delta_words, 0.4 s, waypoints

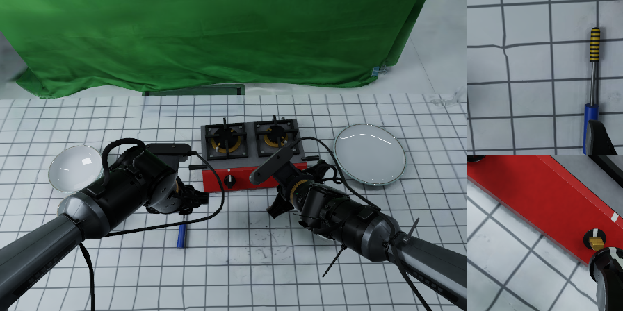R 119 591 265, -4 83 56, 73 -36 58, 9. L -114 572 210, 0 99 17, 100 0 -4, 29. Camera 676, 0 87 49, 100 0 0

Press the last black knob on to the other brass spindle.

R left 2 down 19 away 14 ccw 1 tipleft 1 close 9 L close 1
